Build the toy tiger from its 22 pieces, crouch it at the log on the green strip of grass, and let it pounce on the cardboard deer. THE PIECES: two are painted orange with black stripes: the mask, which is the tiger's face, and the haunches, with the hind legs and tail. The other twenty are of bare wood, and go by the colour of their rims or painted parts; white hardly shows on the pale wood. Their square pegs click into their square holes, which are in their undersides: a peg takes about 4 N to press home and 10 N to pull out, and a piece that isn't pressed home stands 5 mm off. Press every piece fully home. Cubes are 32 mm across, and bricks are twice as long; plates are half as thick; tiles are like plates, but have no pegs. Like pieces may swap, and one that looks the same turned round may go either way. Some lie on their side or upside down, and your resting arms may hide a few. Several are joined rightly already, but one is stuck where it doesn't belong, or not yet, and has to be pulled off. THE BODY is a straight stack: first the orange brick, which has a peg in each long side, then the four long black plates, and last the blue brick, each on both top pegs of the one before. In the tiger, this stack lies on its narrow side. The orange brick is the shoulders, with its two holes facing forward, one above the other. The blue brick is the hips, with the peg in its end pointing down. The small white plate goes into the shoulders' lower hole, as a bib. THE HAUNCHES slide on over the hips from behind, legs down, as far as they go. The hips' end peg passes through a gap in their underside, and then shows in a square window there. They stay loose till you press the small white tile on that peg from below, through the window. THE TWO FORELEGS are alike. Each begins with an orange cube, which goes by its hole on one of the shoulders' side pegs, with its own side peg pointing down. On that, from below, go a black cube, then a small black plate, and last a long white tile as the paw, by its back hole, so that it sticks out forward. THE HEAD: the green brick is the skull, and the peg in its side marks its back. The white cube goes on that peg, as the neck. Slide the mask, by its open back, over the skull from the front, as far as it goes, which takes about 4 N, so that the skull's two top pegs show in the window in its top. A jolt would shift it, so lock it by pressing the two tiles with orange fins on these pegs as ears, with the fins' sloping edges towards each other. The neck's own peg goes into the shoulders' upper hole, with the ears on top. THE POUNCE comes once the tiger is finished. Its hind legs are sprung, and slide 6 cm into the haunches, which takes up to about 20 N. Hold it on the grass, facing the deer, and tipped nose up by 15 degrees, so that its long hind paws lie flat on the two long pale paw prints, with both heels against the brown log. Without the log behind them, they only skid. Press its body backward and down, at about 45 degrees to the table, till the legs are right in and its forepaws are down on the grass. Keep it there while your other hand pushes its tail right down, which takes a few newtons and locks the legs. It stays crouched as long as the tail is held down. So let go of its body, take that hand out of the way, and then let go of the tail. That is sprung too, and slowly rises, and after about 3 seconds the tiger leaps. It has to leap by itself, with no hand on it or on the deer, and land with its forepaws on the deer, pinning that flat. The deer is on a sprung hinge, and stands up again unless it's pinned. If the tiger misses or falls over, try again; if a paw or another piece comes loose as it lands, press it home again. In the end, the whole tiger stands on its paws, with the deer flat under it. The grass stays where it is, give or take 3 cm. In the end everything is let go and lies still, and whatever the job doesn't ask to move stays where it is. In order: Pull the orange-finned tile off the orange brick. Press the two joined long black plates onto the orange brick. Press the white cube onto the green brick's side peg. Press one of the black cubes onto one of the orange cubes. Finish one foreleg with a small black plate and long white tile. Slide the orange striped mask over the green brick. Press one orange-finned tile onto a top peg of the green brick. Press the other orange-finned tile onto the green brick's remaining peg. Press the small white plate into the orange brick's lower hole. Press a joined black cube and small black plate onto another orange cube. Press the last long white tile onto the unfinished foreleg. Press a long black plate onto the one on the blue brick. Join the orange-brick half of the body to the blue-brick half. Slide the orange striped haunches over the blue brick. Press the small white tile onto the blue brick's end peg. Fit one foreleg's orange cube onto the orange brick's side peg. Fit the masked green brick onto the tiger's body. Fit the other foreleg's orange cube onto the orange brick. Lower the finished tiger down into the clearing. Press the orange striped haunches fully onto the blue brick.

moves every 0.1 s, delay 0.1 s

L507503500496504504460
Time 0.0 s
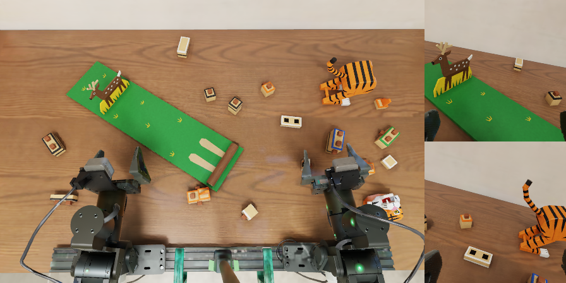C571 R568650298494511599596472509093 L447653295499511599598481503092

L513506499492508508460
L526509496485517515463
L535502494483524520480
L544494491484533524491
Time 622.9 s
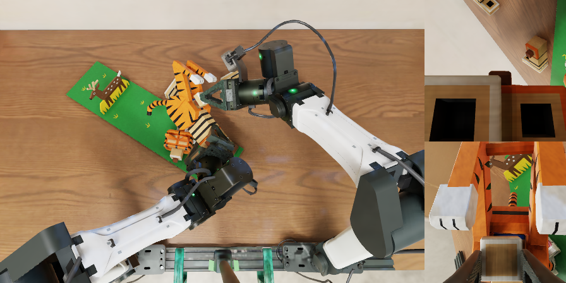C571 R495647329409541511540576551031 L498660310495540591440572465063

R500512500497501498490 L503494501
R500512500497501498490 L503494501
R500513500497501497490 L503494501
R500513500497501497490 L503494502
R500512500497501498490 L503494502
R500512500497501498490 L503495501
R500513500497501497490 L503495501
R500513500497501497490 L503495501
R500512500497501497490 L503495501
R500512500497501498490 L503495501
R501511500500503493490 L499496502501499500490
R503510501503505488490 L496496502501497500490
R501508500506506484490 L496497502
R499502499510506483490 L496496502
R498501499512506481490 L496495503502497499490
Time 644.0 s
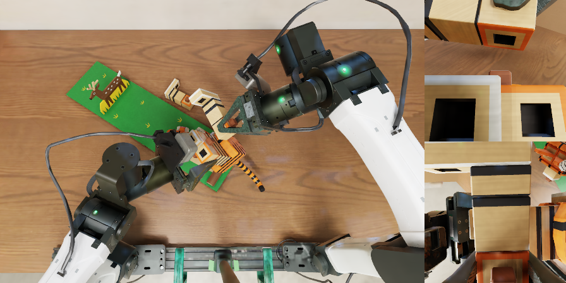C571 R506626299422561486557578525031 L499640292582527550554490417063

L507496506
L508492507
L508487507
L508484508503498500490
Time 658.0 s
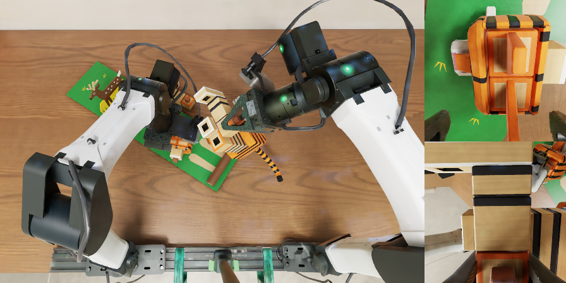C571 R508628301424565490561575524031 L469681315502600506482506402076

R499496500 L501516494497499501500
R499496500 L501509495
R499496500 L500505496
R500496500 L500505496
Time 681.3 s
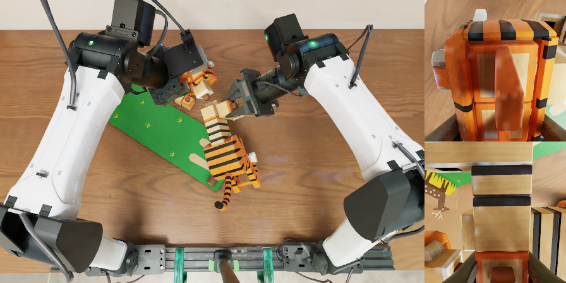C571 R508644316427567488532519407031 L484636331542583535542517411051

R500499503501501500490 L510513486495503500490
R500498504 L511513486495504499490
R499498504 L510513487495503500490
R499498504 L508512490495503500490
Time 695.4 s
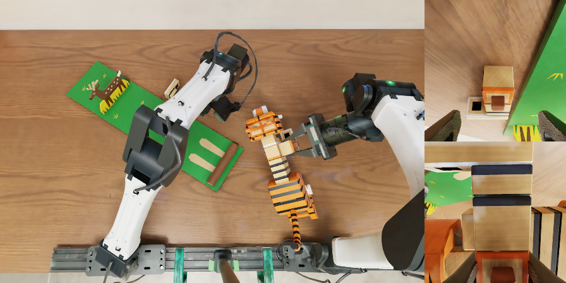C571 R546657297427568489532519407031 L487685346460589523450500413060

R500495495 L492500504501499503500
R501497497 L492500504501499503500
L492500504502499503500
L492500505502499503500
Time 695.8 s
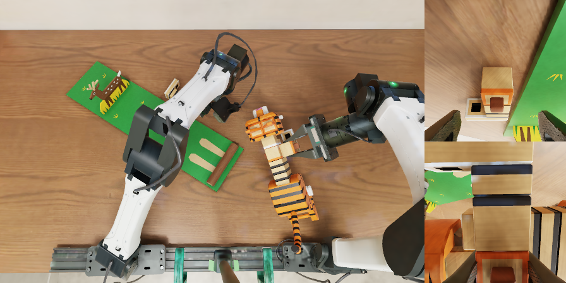C571 R546656296427568489532520407031 L487685346460589523450500414060

L492500504502499503500
L492499504502499503500
L492499504502499503500
L492499504501499503500
L492499504501499503500
L492499505502499503500
L493499505502499503500
L492499505502499503500
L492499505502499503500
L492499505502499503500
L492499505502499503500
L492499505502499503500
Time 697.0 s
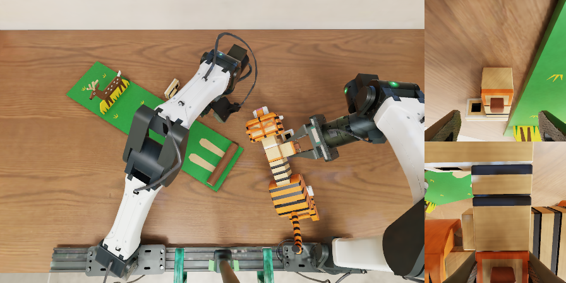C571 R546656296427568489532520408031 L487685346459588523450500414060

L493500504502499503500
L494500503
L494500502
L495500502
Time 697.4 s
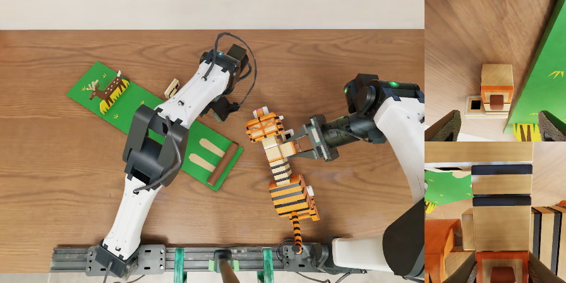C571 R546656296427568489532520408031 L486685346459588524450500414060

L495500502
L495500502
L495500502
L493510505
L491519507501499500500
L486527507
L481531506
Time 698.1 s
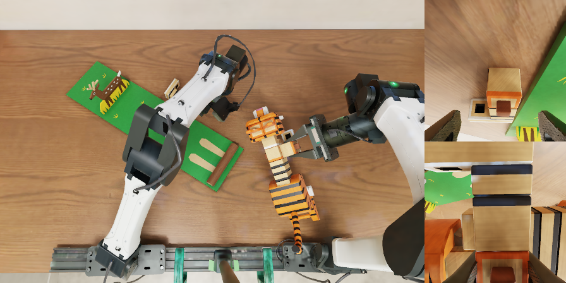C571 R546656296427568489532520408031 L486688348460588526450502414060

L483526504
L486521503
L492512502
L495507501
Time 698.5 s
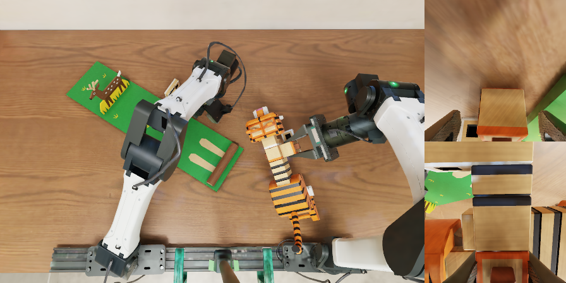C571 R546656296427568489532520408031 L482696350459588525450501413060

L496504500
L496503500
L496503500
L496503500
L496503500
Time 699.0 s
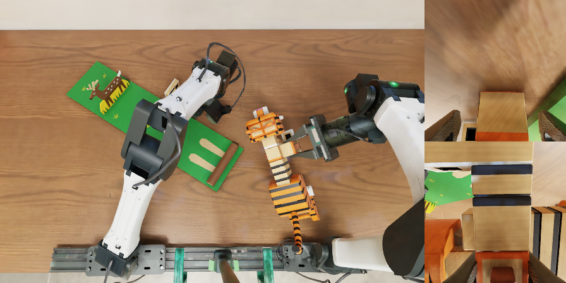C571 R546656296427568489532520408031 L481696350459588524450501413060

L497502500
L498501501
hold
hold
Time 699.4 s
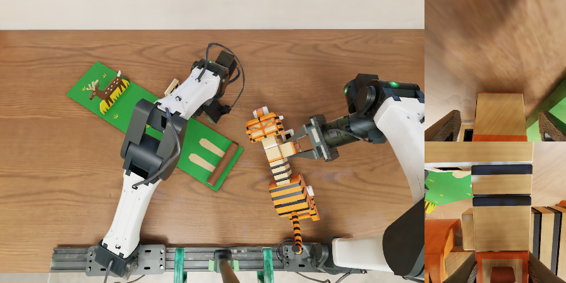C571 R546656296427568489532520408031 L481697350459588524450500413060

hold
hold
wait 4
L500499501501500500460
L500499501501500500460
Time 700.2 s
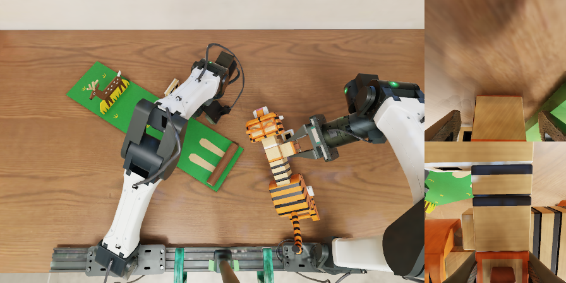C571 R546656296427568489532520408031 L481697350458588524450500413039

L500499501501500500461
L499499500500500501470
L499499500500500501470
L499499500500500500470
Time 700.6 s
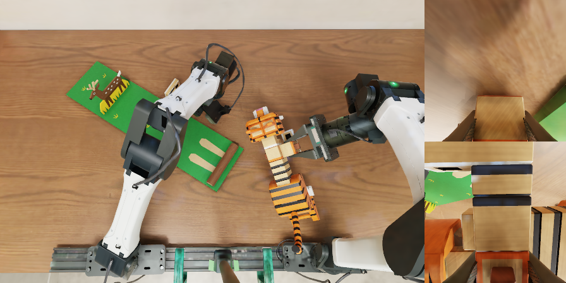C571 R546656296427568489532520408031 L481697350459588524450500413031

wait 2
L499487500
L500475500
R491499506498501502490 L499460500503493490490
R483498512496501504490 L502446504508487479490
R472486523497502507490 L503437503512478465490
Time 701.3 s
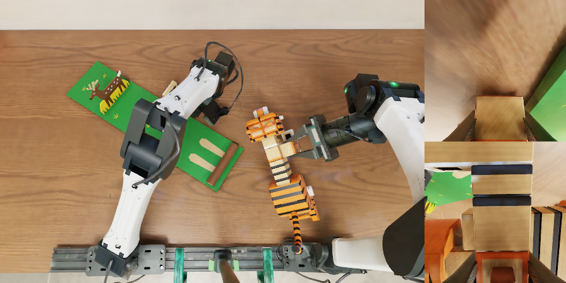C571 R545656296427568489532519407031 L479695348460590518454498411031

R463474532498502510490 L504432499514472456490
R469450534505502512490 L507436491513470450490
R478433529511501512490 L511443484509471448490
R480425522513500513490 L516445477506474445490
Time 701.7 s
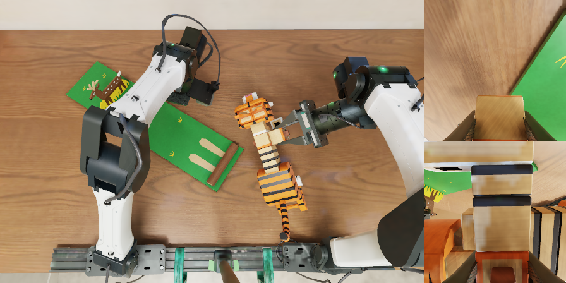C571 R538645304423563491530524408031 L474678348494596526487525404031

R476424519514499513490 L519442475505475443490
R461463519500498513490 L519446470504478441490
R447500522487498514490 L519451466503481440490
R444533519475499511490 L519465458500487442490
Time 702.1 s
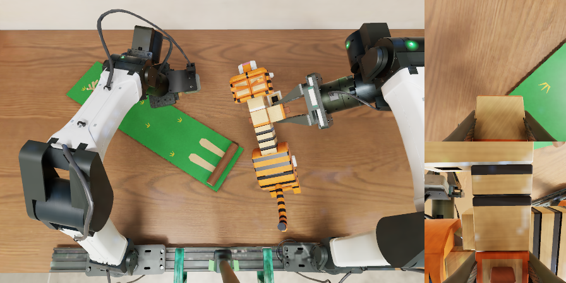C571 R531630308418556495529535411031 L473667343530588538523532408031

R449545516470500508490 L519474452499492444490
R457542505470501505490 L519479442498497446490
R460536500473501505490 L517480434497501448490
R466529497477501504490 L517479427496506452490
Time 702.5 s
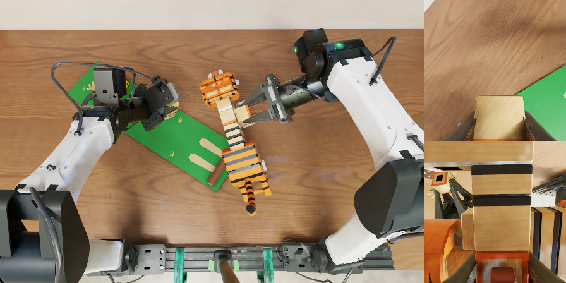C571 R515646312416549479530512405031 L474666328566556550550516415031

R470525496479501504490 L517479424496510456490
R476520496482501504490 L519480431497512464490
R479516496485500504490 L521481439497512470490
R484510497489500504490 L524481460496510479490
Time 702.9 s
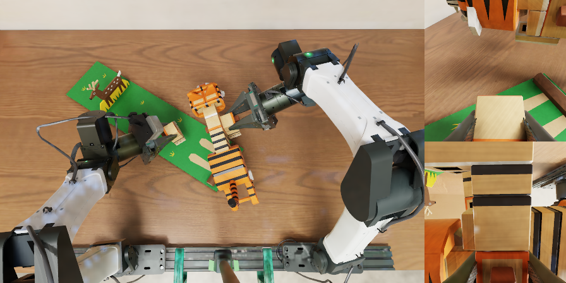C571 R509652311416546473530499405031 L476664311582531548550502413031

R487505499492500504490 L525483477494508486490
R490502500494500504490 L523485489495506491490
R491502500495500504490 L523488492496505494490
R491502500495500504490 L516493492496504496490
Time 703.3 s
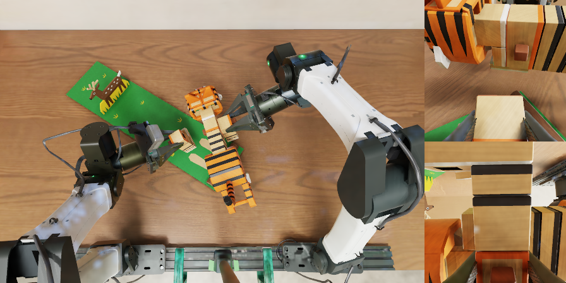C571 R508653310416545472529495405031 L482661306587521544546495411031

R491502500495500504490 L511495493497503497490
R491502500495500504490 L507496494498502498490
R491502500495500504490 L507496493499503498490
R491502500495500504490 L507496493500503499490
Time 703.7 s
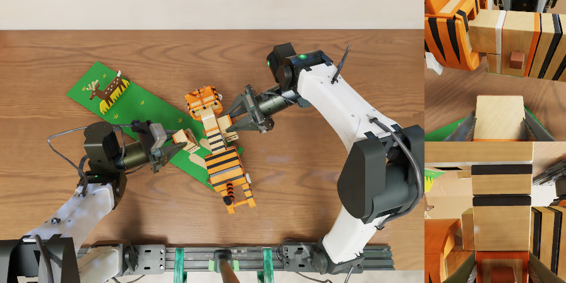C571 R508653310416545472529495404031 L483660306588521543545492411031

R491502500496500504490 L507496493500503499490
R491502500496500504490 L507496493500503499490
R491502499496499504490 L507496493500503499490
R491501499495499504490 L507496493500503499490
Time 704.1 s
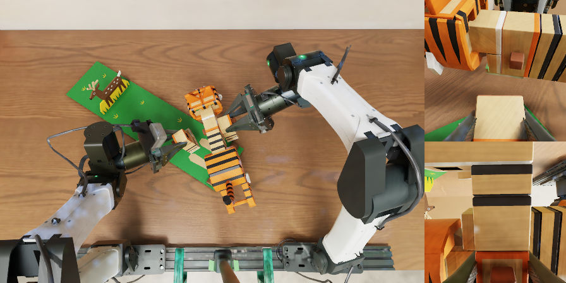C571 R508654310415545472529495404031 L483660306588521543546492411031

R491501500496499504490 L507495492500503498490
R491501500496499505490 L508495492500504498490
R491501500497499505490 L508495492500504498490
R491501500497499504490 L507495493500504499490
R491501500497499504490 L507495493500504499490
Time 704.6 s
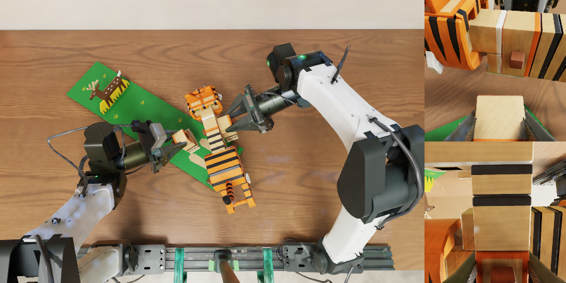C571 R508654310415545472529495404031 L483661306587521544546491412031

R491501500497499504490 L507494493501504499490
R491501500497499504490 L507492494502504499490
R491501500497499504490 L507492494502504499490
R491501500497499504490 L507492494503504499490
